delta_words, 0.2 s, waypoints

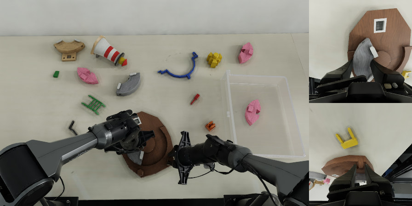R 58 791 154, -50 87 6, -10 1 -99, 23. L -80 784 197, -2 100 1, 95 1 31, 47. Camera 834, 0 91 42, 100 0 0

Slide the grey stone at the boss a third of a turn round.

R left 1 down 1 away 1 cw 5 close 14 L right 8 down 3 away 6 ccw 6 tipright 1 close 13
